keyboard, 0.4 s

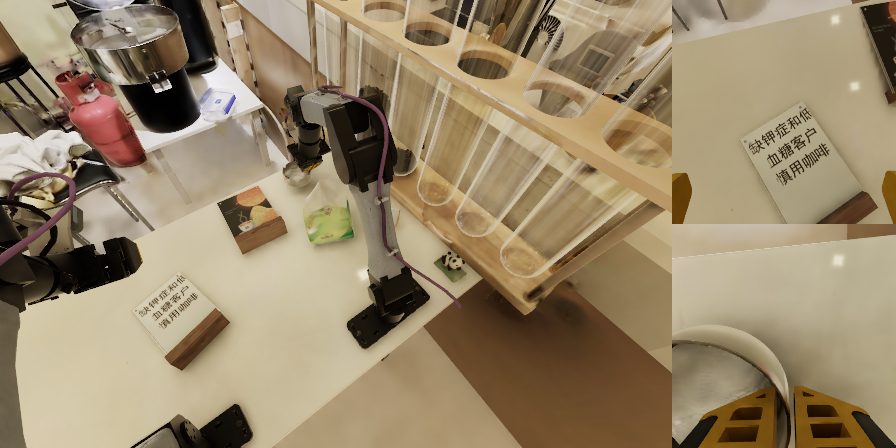R -83 658 651, -10 98 17, 86 0 50, 5. L -400 469 236, -15 82 55, 94 -5 33, 93. Camera 705, 0 83 56, 100 0 0

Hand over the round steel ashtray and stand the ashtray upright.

R> a31 r8 s34 k1 q8 j2 x5 L> d22 f21 w28 i5 e7 j1
